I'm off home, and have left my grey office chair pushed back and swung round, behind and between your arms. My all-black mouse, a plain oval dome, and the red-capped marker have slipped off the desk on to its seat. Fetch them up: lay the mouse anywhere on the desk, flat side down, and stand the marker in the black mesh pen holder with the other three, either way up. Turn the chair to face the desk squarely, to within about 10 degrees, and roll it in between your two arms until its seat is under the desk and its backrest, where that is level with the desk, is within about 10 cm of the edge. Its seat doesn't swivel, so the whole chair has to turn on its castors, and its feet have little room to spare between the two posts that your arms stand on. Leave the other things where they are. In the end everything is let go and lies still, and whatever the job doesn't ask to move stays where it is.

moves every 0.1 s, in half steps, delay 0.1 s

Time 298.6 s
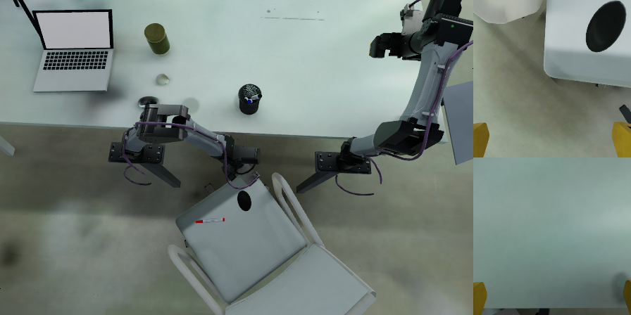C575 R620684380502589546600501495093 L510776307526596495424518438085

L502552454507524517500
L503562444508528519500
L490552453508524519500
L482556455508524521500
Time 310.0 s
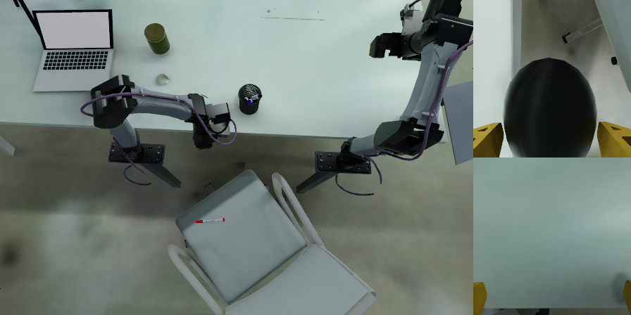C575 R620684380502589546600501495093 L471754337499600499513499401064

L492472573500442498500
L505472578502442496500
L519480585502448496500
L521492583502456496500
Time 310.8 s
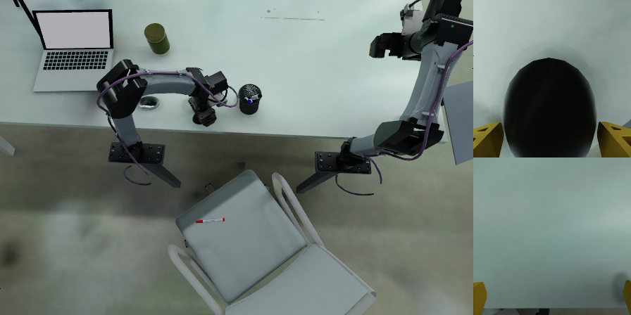C575 R620684380502589546600501495093 L469755359498600498555500416064

L519496539503486494500
L519496537503486494500
L523492538505488492500
L525492538505488492500
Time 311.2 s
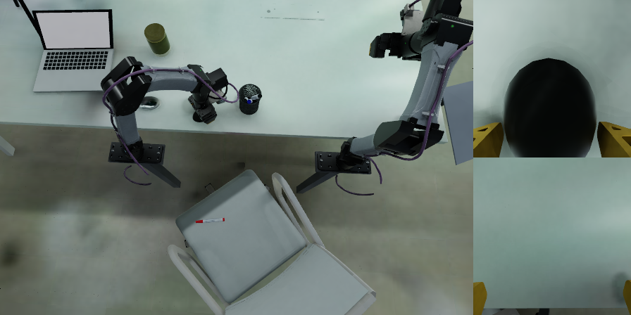C575 R620684380502589546600501495093 L468757362496600497558500419064

L521494536505488492500
L521496534505488492500
L519496533505488492500
L518496529505490494500
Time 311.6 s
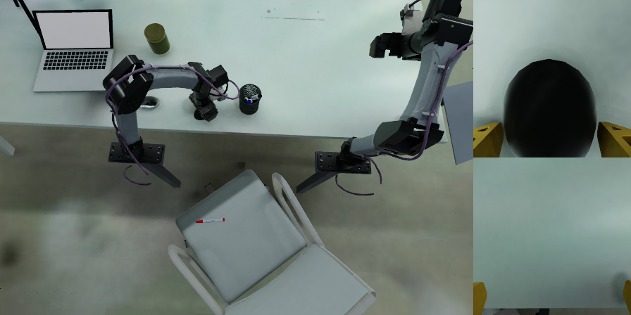C575 R620684380502589546600501495093 L469757364497600497560499420064

L518496527505490494500
L518496525505492494500
L518496523505492494500
L518496523505492494500
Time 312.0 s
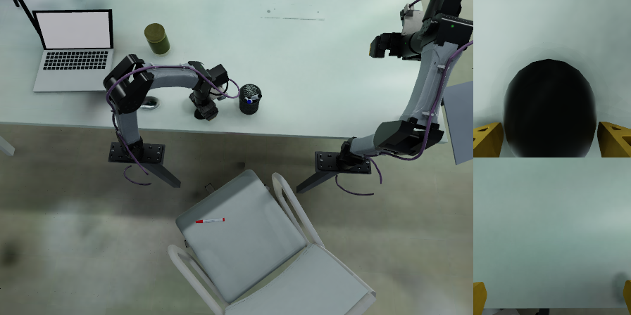C575 R620684380502589546600501495093 L469757365497600497561499420064

L518496523505492494500
L514496519503492494500
L509496513504496496500
L509496509
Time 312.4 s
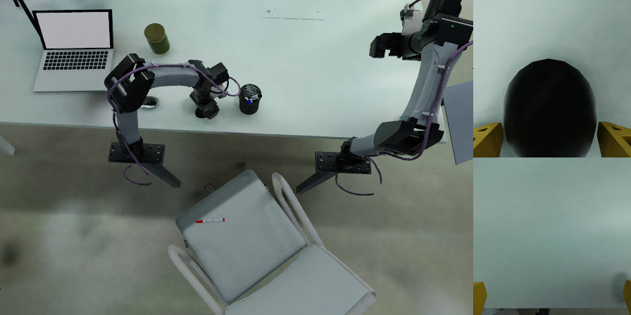C575 R620684380502589546600501495093 L470757367498600498563499422064

L506496505
L504498504
hold
hold
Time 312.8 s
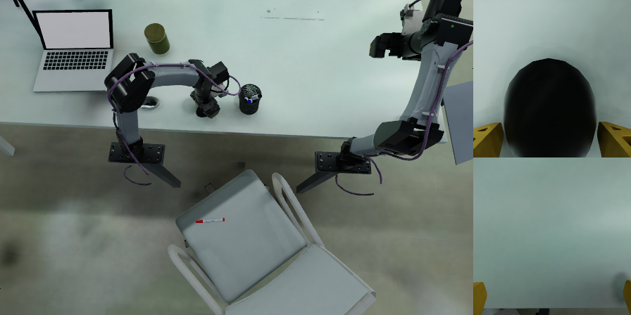C575 R620684380502589546600501495093 L471757368499600498563499423064

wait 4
L500498500500500500525
L500498500500500500525
L500498498500500500515
L496498496
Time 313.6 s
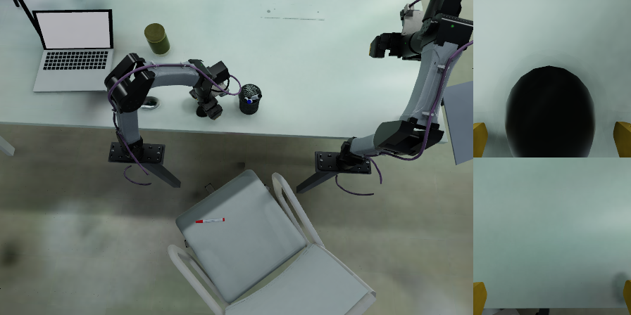C575 R620684380502589546600501495093 L472757368501600500563499423087

L496498496
L496498496
L496476494
L496454494
L499424484498502502500
L500402474498504502500
L501400444498510502500
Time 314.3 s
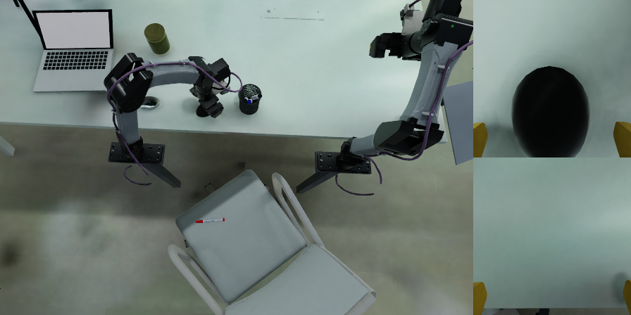C575 R620684380502589546600501495093 L473752369501600500563499423087

L503412415496514504500
L501448392493518509500
L499474390493516509500
L498490402493512507500
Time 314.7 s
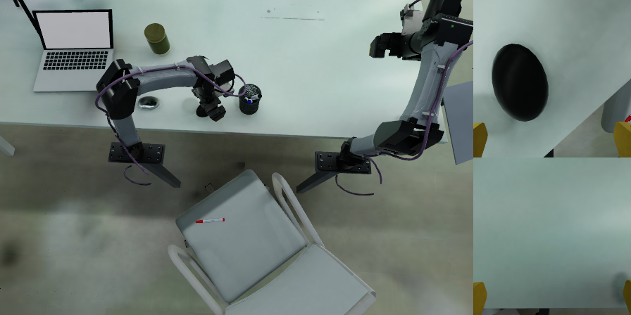C575 R620684380502589546600501495093 L477741359502600501556499417087

L494504404495512506496
L490516403495512506500
L492526402495514506500
L498530406494514502492
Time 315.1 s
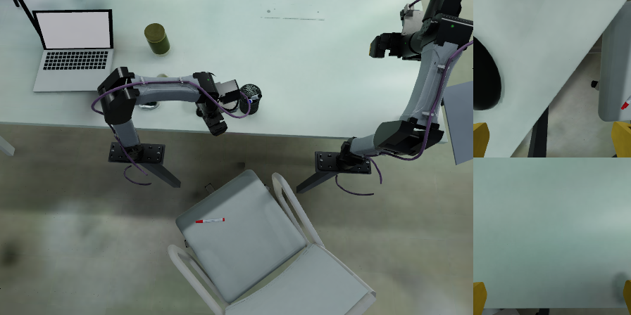C575 R620684380502589546600501495093 L479743344499600499548500412084

L507532413496512498495
L509536413496512498500
L509542415496512498492
L509548413496512500495
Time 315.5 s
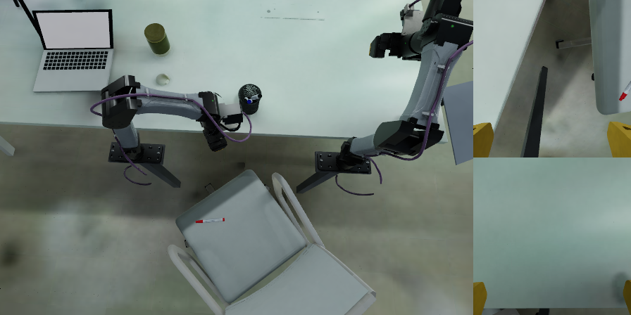C575 R620684380502589546600501495093 L481747331498600499539500408077

L505558415494510502495
L503564415494510504491
L501564418495510506495
L503562415494510504500
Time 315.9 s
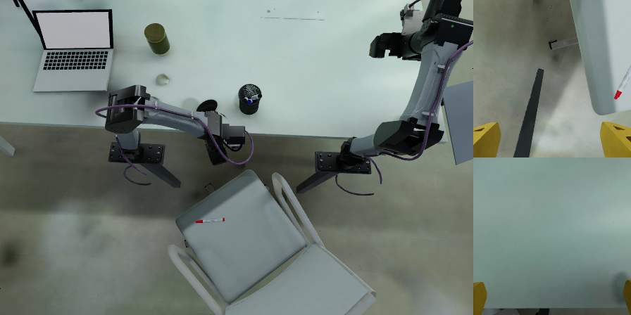C575 R620684380502589546600501495093 L483753319498600500531500405067

L501562416494508504491
L501562416494508504495
L499562416494508504494
L501562416494506504491
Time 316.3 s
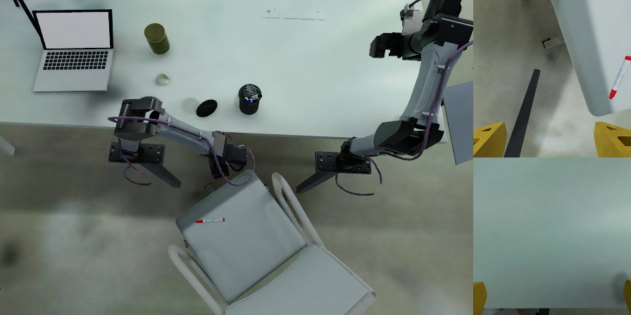C575 R620684380502589546600501495093 L485762307497600500524501403059

L503560415494506502495
L509556413492506501500
L511554413492504501494
L509556411492504501493
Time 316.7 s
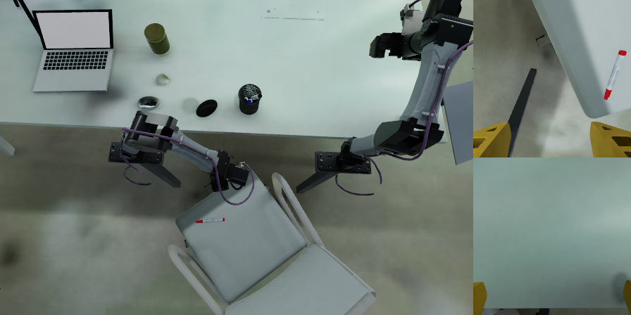C575 R620684380502589546600501495093 L485771295495600501518502402052

L503556413492504503500
L497560414494504504500
L495560414494504504500
L493562416494502504500
